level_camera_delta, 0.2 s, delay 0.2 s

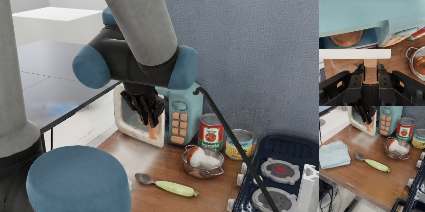R -25 386 777, 18 95 25, 81 0 -58, 18. Camera 479, 0 41 91, 100 0 0

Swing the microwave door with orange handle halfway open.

R485500487500514500482
